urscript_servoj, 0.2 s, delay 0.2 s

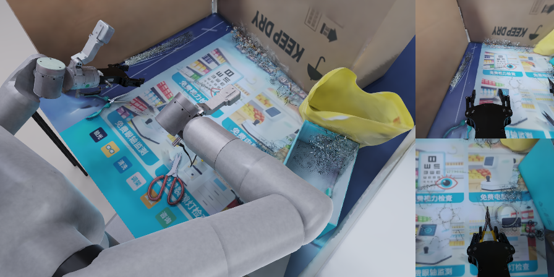R joints 70 30 -96 -103 137 -6 -80, 427 -106 60, 39 -12 -91, -30 -96 0, 37. L joints 6 22 2 -126 -32 60 12, 464 204 142, 81 -16 -56, -19 -98 0, 70. Camera 46 -336 806, 44 28 -85, 54 -84 0
servoj([1.2290, 0.5200, -1.6716, -1.8024, 2.3845, -0.1132, -1.3896]) # right
rq_move(119) # right
servoj([0.1129, 0.3823, 0.0397, -2.1951, -0.5643, 1.0455, 0.2160]) # left
rq_move(0) # left

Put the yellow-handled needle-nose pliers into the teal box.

servoj([1.2704, 0.6438, -1.6556, -1.8665, 2.4188, -0.0138, -1.3602]) # right
rq_move(255) # right
